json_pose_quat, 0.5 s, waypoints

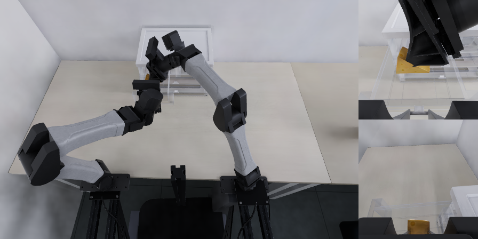R 402 105 213, 5 86 -52, 100 -8 -3, 22. L 308 95 181, 90 -1 -43, -2 -100 -2, 26. Camera -166 -37 876, 48 3 -87, 1 -100 -2
{"right": {"position": [0.402, 0.105, 0.213], "rotation": [0.344, -0.644, -0.585, -0.352], "gripper": 0.022}, "left": {"position": [0.308, 0.095, 0.181], "rotation": [0.004, -0.846, 0.015, -0.533], "gripper": 0.026}}

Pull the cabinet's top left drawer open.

{"right": {"position": [0.401, 0.103, 0.196], "rotation": [0.327, -0.648, -0.599, -0.338], "gripper": 0.000}, "left": {"position": [0.308, 0.094, 0.181], "gripper": 0.000}}
